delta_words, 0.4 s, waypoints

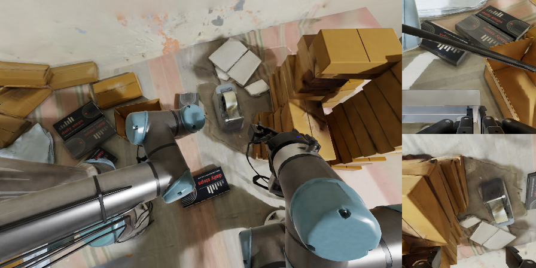R 189 430 188, 17 71 69, -97 -1 24, 87. L -225 644 227, -62 78 6, 3 -5 100, 10. Camera 761, -3 93 37, 100 3 0

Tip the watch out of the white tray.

R right 0 tipaway 0 close 1 L left 10 up 4 tipright 6 close 10
